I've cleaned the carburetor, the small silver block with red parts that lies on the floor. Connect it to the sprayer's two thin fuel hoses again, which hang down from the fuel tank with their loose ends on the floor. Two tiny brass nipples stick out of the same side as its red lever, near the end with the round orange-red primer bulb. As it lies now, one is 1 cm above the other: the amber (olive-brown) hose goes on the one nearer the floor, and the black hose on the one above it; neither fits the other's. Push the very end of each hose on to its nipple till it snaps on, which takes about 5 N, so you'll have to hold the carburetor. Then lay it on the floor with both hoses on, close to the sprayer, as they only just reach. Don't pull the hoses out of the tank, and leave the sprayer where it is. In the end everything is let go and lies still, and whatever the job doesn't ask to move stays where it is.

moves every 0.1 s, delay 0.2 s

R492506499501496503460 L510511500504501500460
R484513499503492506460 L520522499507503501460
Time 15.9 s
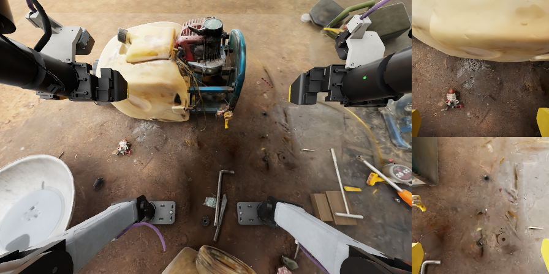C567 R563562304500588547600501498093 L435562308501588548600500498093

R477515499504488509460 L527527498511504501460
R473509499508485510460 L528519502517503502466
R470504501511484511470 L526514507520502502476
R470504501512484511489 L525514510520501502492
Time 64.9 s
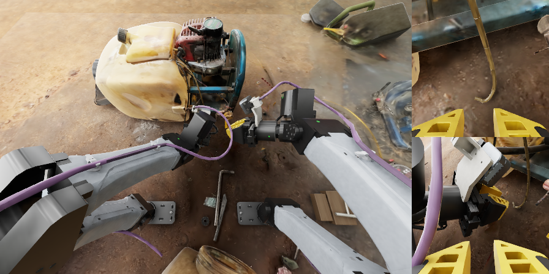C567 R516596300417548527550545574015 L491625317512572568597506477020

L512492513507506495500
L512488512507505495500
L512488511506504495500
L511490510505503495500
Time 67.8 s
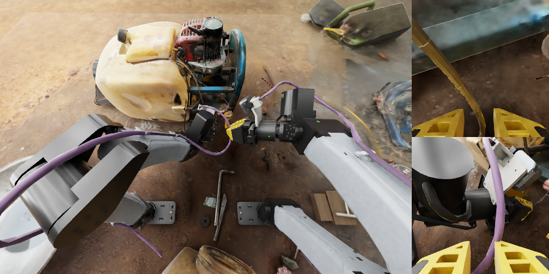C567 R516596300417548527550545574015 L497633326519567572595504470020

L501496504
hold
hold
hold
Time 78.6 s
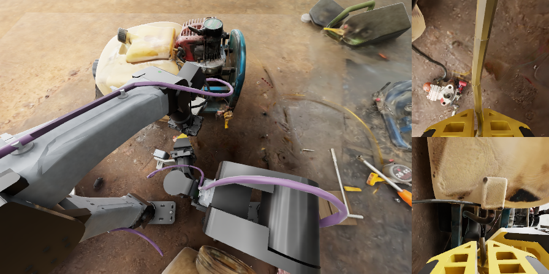C567 R479607300489506599490401505004 L484609305511599512591495459005

hold
hold
hold
L499484499
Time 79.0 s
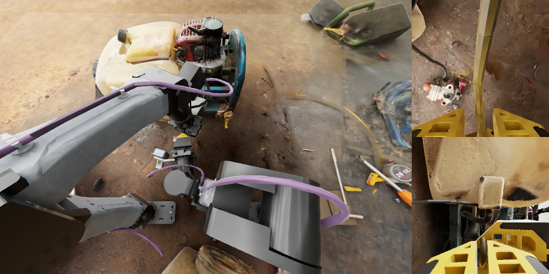C567 R479606300490505599492400504004 L484609305511599512591495459019

L497469497
L495457494
R504502500494500505497 L490465492500493501500
R509502500487500510497 L485477490499486502500
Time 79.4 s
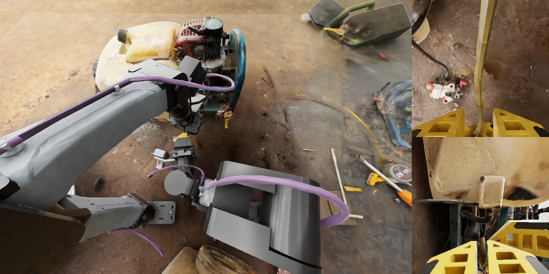C567 R479606300490505599492400504004 L485605306511599513591495459019

R521504500482500513497 L482487491499480502500
R531511500478499513497 L481489495500476502500
R540524499475498509497 L480489500502473503500
R543531498473498507497 L478488501503472503500
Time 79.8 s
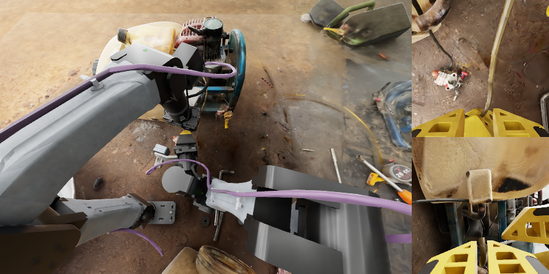C567 R482600300488511599509401512004 L483598304510599513595495468019

R541531497472497508497 L478488502504472503500
R538529495472497509497 L477488503504472503500
R529528494472496510497 L478488503504472503500
R520527493471495510497 L478489503504472503500
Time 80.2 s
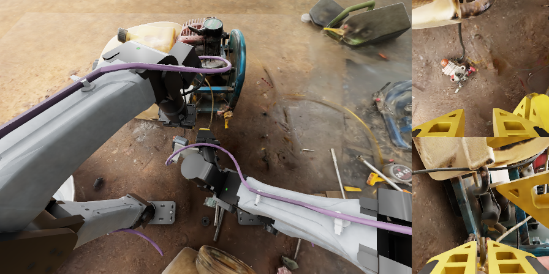C567 R496601302485529595525408532004 L479597304504599516600497492019

R509527492471495510497 L478490502504472503500
R501523491471495511497 L478491502504472503500
R494513493472495514497 L479491502504472503540
R493505495474496516497 L480491502504472503540
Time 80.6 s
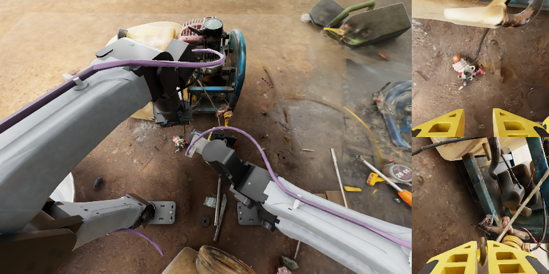C567 R505606302479547585536423552004 L474596305498598518599499517019

R493502495474496517497 L481491501504471503529
R493502493474496516497 L482493500504471504509
R492501493473496516497 L483496499503471504500
R492500492473496517497 L484500498503471505500
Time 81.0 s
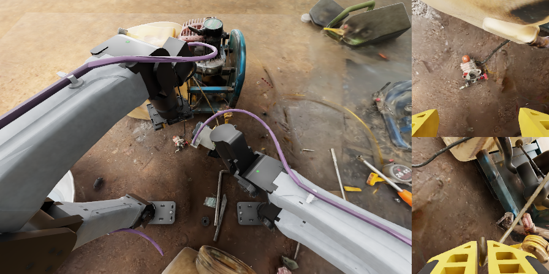C567 R505607303469561573547443567004 L471595305492598519591499541065

R492501492473495517497 L486504497502472505500
R491503492472495516497 L487509496502472505500
R491502491472495516497 L489514495500479505500
R490500491472495517497 L491520493499487505500
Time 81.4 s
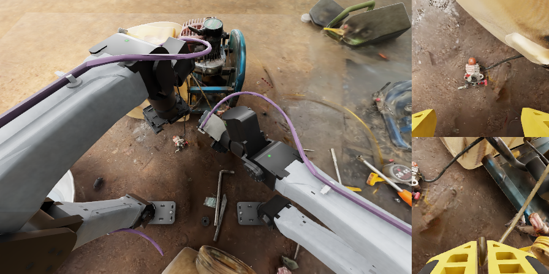C567 R505605304458568560556467576004 L468594305487597520577498563067

R491497491472495518497 L495528491497493506500
R491496491471495518497 L498530493498496505500
R491495491471495518497 L502532495500498504500
R490494490472494519497 L504534496501499503500
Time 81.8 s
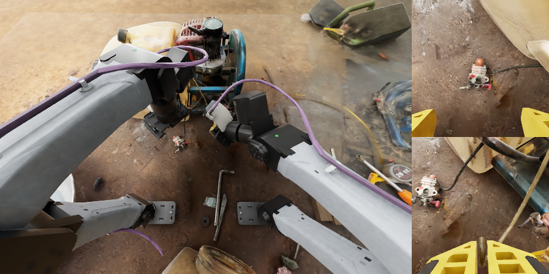C567 R505603305446571545559495581004 L467599302483597516568500573067

R490493490473494518497 L506536496502499503500
R491492490474495517497 L507534497503499503500
R491493490478495515497 L505529499503499502500
R492494490480496513497 L504525500503499503500
